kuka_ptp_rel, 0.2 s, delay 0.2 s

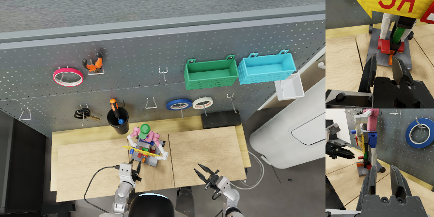R joints -8 -46 49 35 75 -60 63, 229 -153 201, 58 81 7, 81 -58 -2, 21. L joints 19 4 -6 -17 6 15 -10, 246 115 113, 87 -18 -46, -21 -98 -1, 27. Camera 75 -10 1257, 36 2 -93, 8 -100 1

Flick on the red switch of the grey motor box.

R: PTP_REL {A1 0.07, A2 -0.26, A3 0.08, A4 -0.47, A5 0.09, A6 0.30, A7 -0.20}
R: GRIP(20.6)
L: PTP_REL {A1 0.17, A2 0.02, A3 0.04, A4 0.35, A5 -0.02, A6 -0.54, A7 -0.01}
L: GRIP(28.9)
